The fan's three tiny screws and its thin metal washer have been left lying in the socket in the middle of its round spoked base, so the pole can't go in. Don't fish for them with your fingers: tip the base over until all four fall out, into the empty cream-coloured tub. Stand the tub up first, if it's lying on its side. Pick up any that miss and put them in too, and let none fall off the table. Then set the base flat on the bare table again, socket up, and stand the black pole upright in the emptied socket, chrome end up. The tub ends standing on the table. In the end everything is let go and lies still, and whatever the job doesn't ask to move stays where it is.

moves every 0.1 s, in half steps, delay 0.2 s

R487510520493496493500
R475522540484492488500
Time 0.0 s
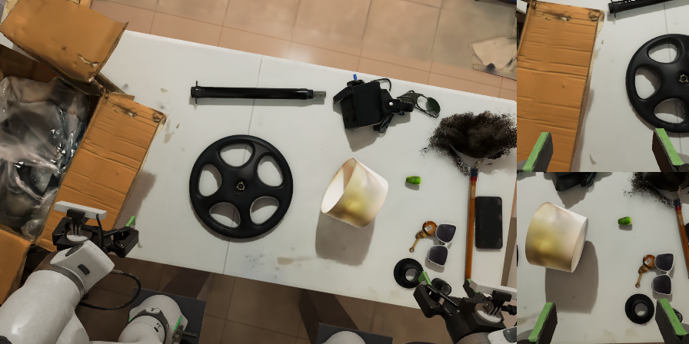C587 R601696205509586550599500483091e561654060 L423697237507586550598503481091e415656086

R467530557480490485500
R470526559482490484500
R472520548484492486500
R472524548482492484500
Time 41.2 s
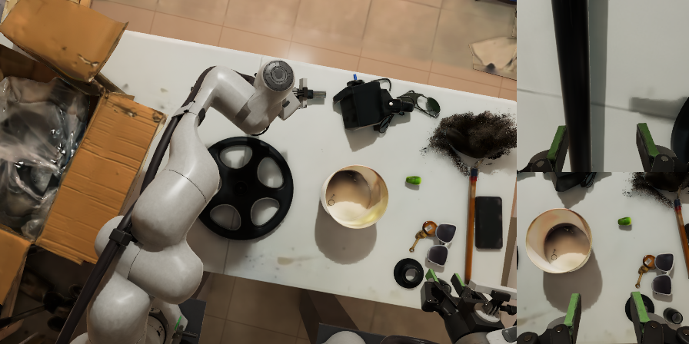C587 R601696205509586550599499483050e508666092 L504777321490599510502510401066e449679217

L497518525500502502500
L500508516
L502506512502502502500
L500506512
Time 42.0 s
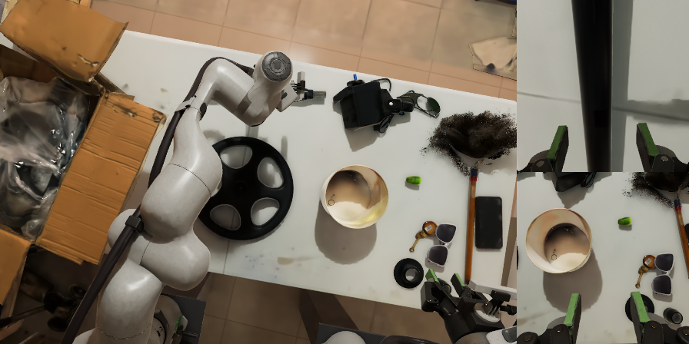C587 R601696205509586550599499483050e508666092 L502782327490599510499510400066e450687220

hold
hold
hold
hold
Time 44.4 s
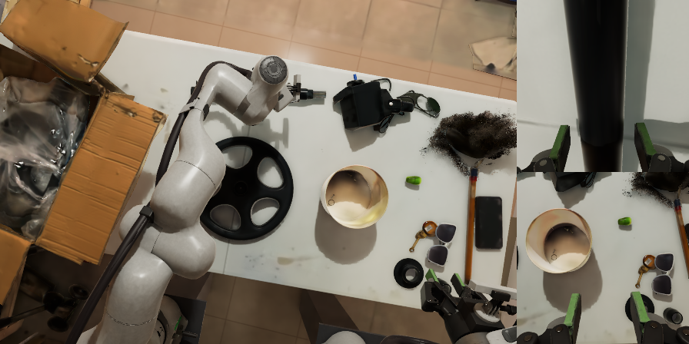C587 R601696205509586550599499483050e508666092 L501796329490599510499510401049e452698222

L500500502500500500460
L500500502500500500463
L500500500500500500463
L500500500500500500463
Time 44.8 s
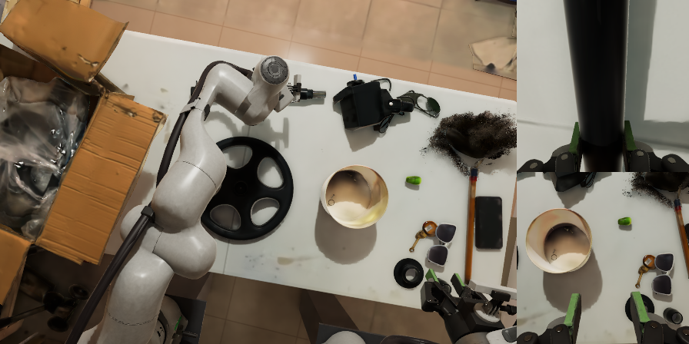C587 R601696205509586550599499483050e508666092 L501796329489599510499510401038e452699222

L500476500
L500452498
L499420492496502484490
L498406484492504471490
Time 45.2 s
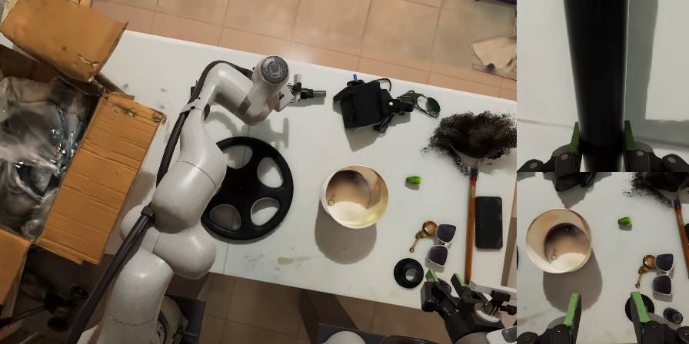C587 R601696205509586550599499483050e508666092 L501792330490599511499511401038e450695221

L491410477489504463490
L492416471489504463490
L503420463489504461490
L499418462491504461490
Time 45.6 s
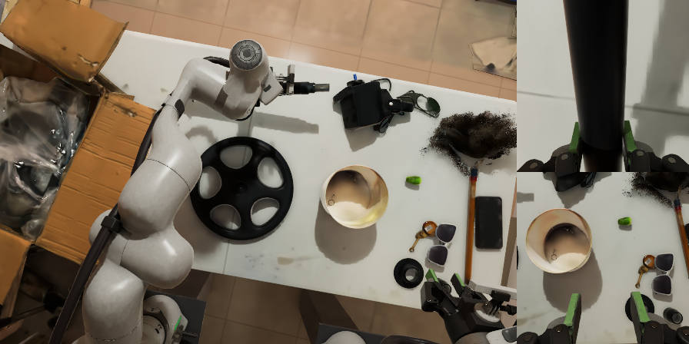C587 R601696205509586550599499483050e508666092 L501773326513599504498504400038e439679220

L494420456491506463490
L496420454491504463490
L497422448489504461490
L495424446491504461490
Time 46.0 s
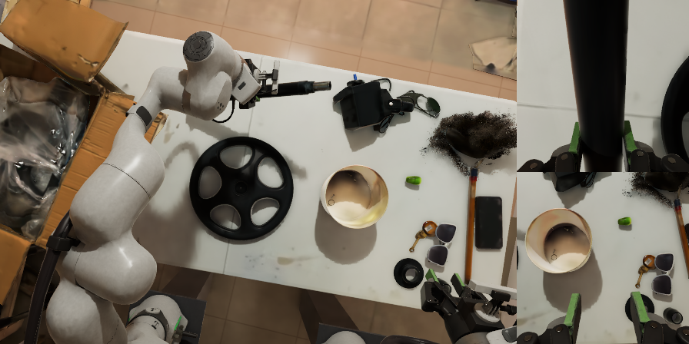C587 R601696205509586550599499483050e508666092 L500757318540592496495498400038e425667215

L490428443489504463490
L492428441489504463490
L493430436491504461490
L491434433491504461490
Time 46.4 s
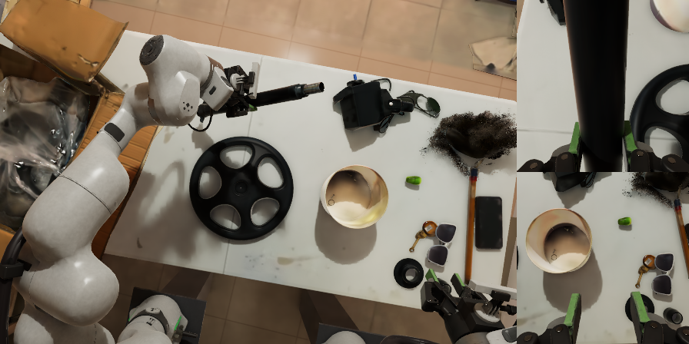C587 R601696205509586550599499483050e508666092 L498740306566574487490491401038e410658208

L490438427491504461490
L490438429491504461490
L488444427491504463490
L488448423489504463490
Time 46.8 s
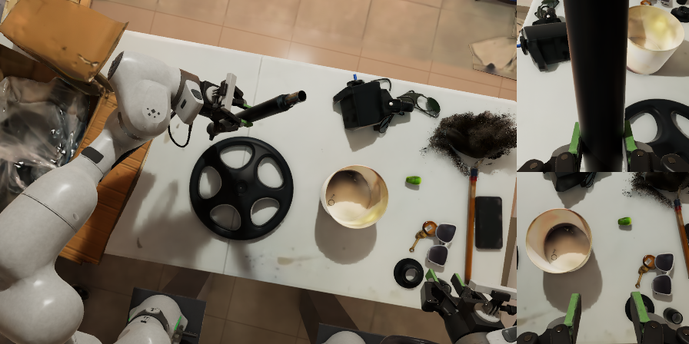C587 R601696205509586550599499483050e508666092 L496729293581555481485488402038e400653201

L490456427489502465490
L491464431491502467490
L493474448495502476490
L493482446495502476490
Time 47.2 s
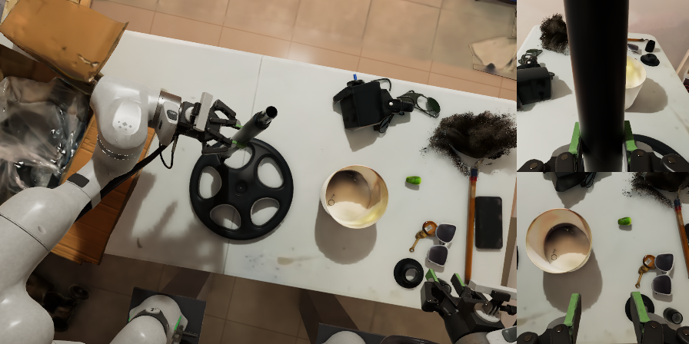C587 R601696205509586550599499483050e508666092 L493720277592530475479486403038e391651193

L493486445493502475490
L490490443492502473490
L490498459496500482490
L496504470496500488490
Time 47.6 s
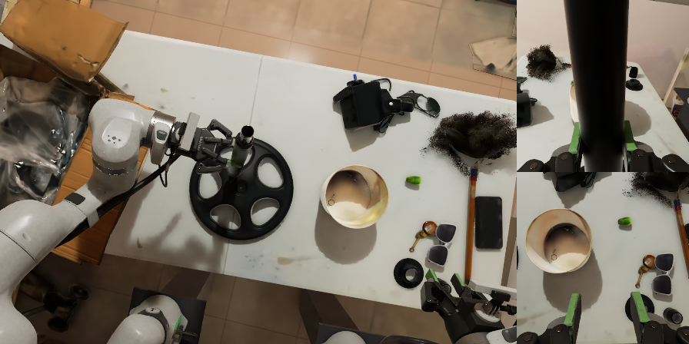C587 R601696205509586550599499483050e508666092 L491719267595515473475485404038e386651189

L501508476497500492490
L500504482499500492490
L496502486499500494490
L498500486497500494490
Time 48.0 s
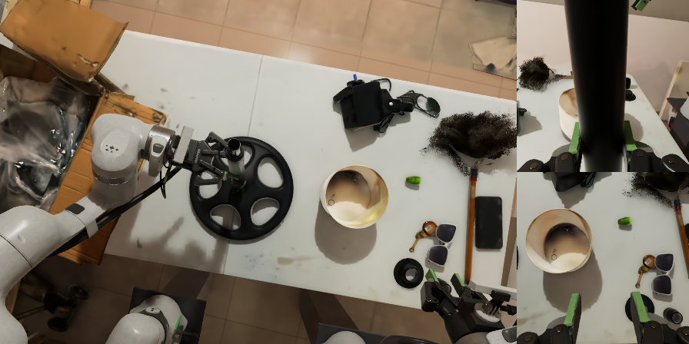C587 R601696205509586550599499483050e508666092 L491721261596509472474486405038e382652188

L498500486497500494490
L498500488499500494490
L498500488499500494490
L499498490497500494490
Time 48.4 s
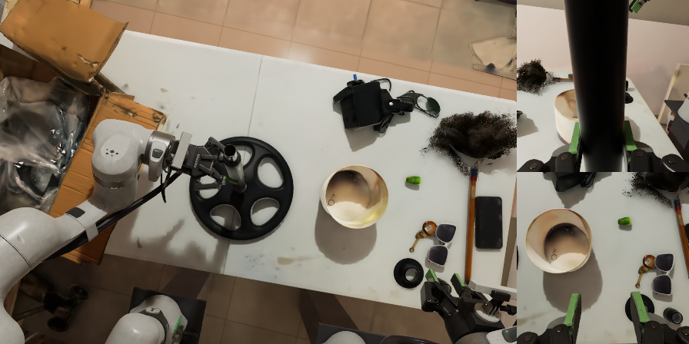C587 R601696205509586550599499483050e508666092 L490723259596507472473486405038e381652187

L499496496
L500494500
L500494502
L500494500
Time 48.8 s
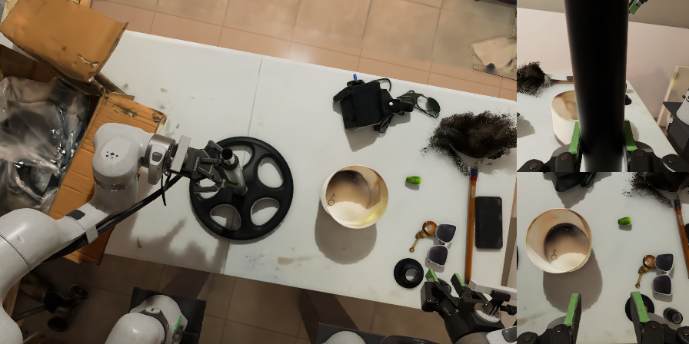C587 R601696205509586550599499483050e508666092 L490723257596505472473485405038e380653187

L500494500
L500496500
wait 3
L498510500
L496522501
L498524502
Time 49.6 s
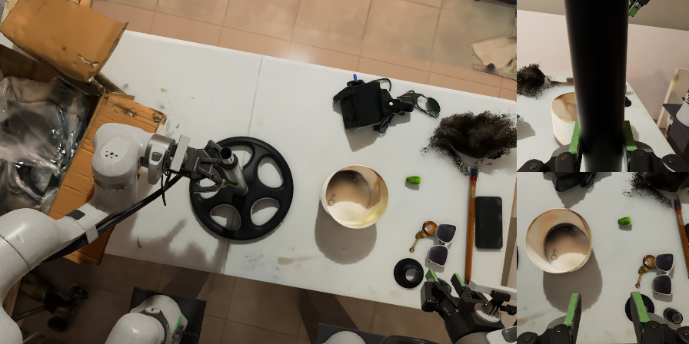C587 R601696205509586550599499483050e508666092 L490723257596504472473485405038e380653188

L502520502
L501510508
L500508512
L500506500508502503490
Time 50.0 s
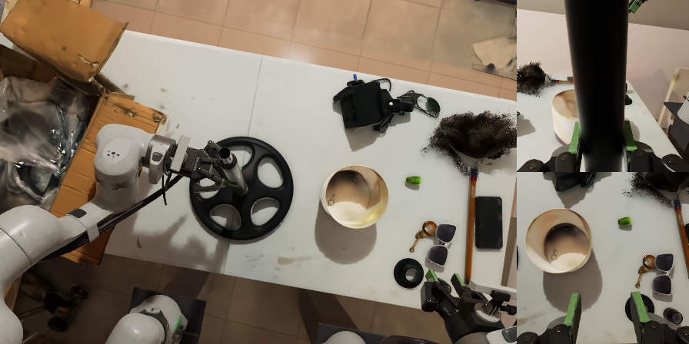C587 R601696205509586550599499483050e508666092 L489727258596504472473485405038e379655189

L504508483515502504490
L505508475517500504490
L503508479512498502490
L502506484508498501490
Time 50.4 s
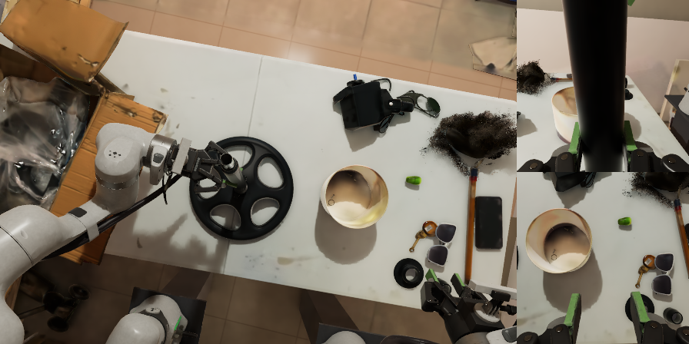C587 R601696205509586550599499483050e508666092 L490728255596508471472493404038e380654188

L502506486506498501490
L503504490
L503504490504500501490
L502504488
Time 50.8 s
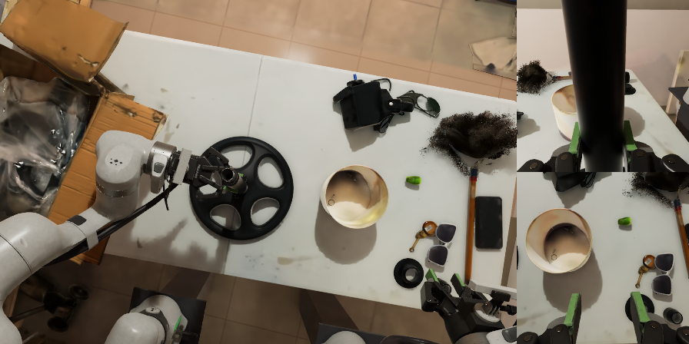C587 R601696205509586550599499483050e508666092 L490729253596509472473496404038e380652186

L502506484504500503490
L502506488504498501490
L501504494
L500504498
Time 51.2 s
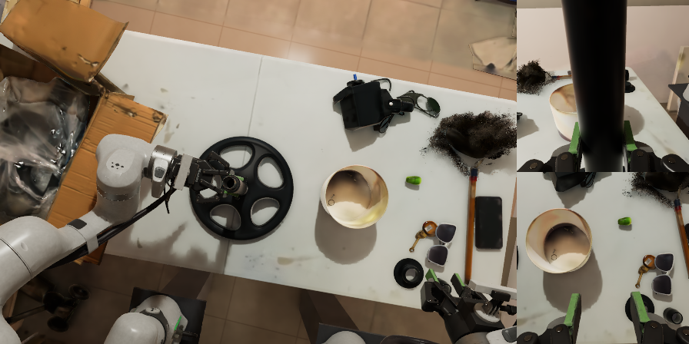C587 R601696205509586550599499483050e508666092 L490729250596510473473499404038e381651184

L500504498
L500504498
L500504498
L500504498
L500504498
L500504498
L500504498
L500504498
L500504498
L500504500500500502540
L498504500500500502540
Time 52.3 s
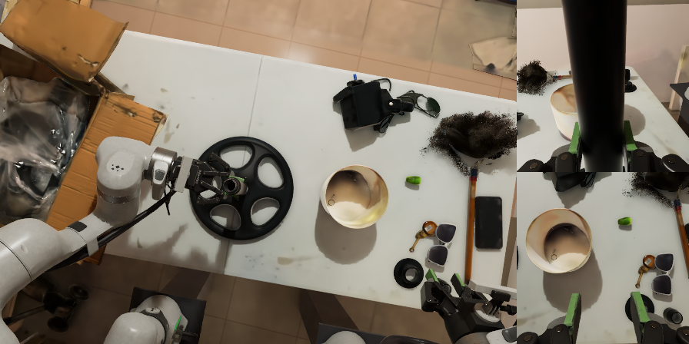C587 R601696205509586550599499483050e508666092 L491729250596510473473500404038e381650184

L498504500500500502540
L498496500502502498540
L475490509502502498536
L454486514500500500528
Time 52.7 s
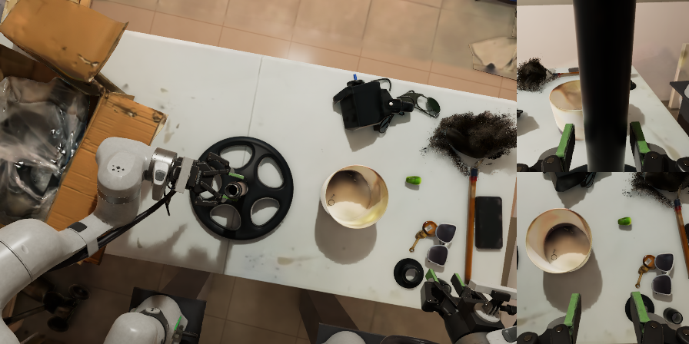C587 R601696205509586550599499483050e508666092 L490730250596511473473500404063e381650183

L430462520500500500519
L426444518500502500510
L442422516
L459414512
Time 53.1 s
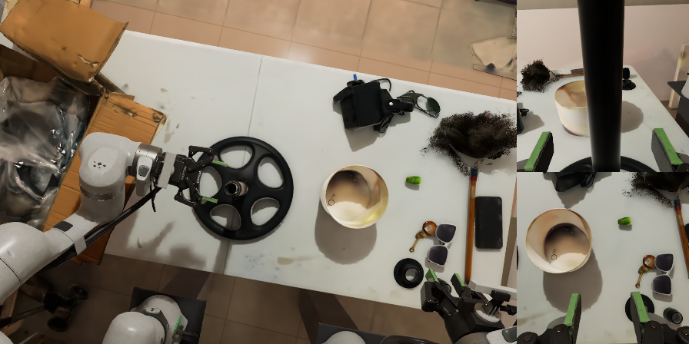C587 R601696205509586550599499483050e508666092 L478723254596510473473500404091e381648179

L484448502
L496484501
L504504499
hold
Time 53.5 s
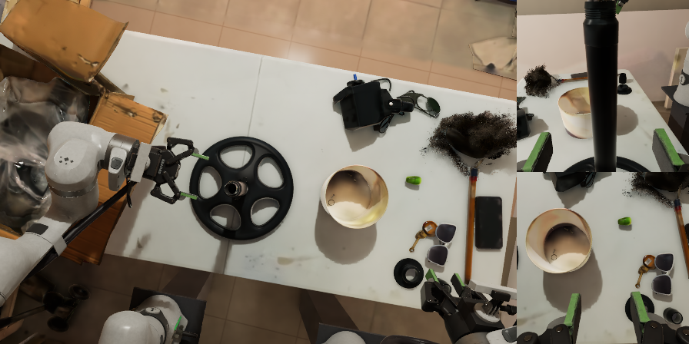C587 R601696205509586550599499483050e508666092 L472712255595511472472500404091e383644173

hold
hold
hold
hold
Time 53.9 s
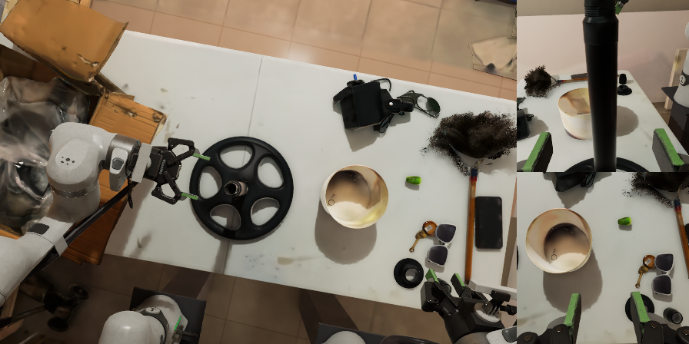C587 R601696205509586550599499483050e508666092 L472712255596510472472500404091e383644174

hold
hold
hold
hold
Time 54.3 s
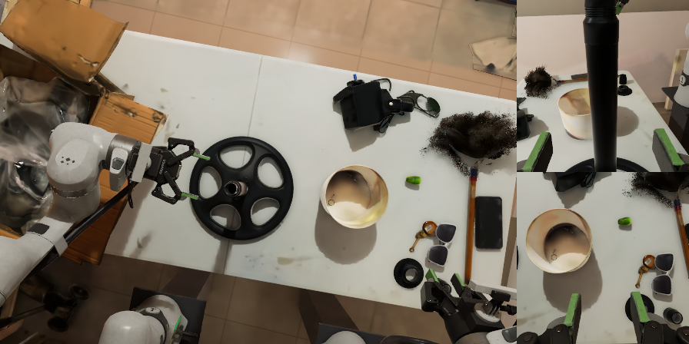C587 R601696205509586550599499483050e508666092 L472712255596510473472500404091e383644174

hold
hold
hold
hold
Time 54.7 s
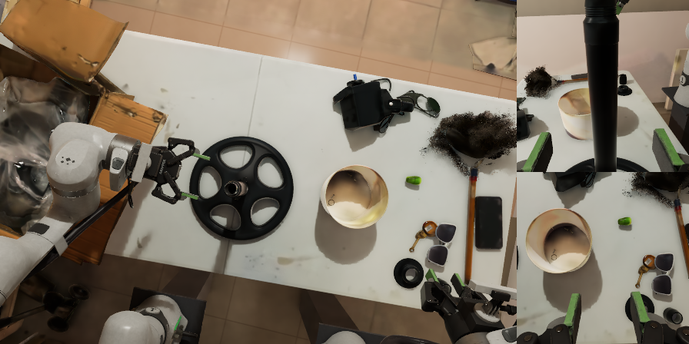C587 R601696205509586550599499483050e508666092 L472712255596510473472500404091e383644174

hold
hold
hold
hold
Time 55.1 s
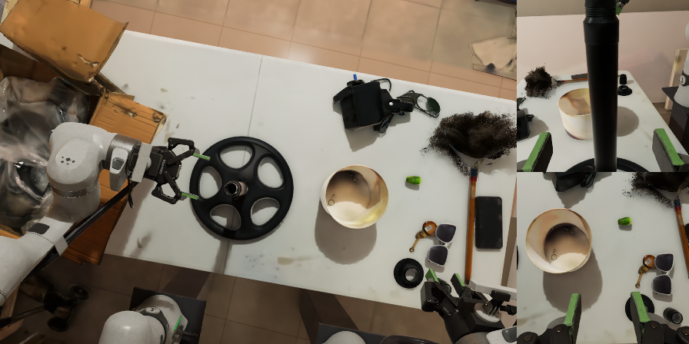C587 R601696205509586550599499483050e508666092 L472712255596510473472500404091e383644174

done
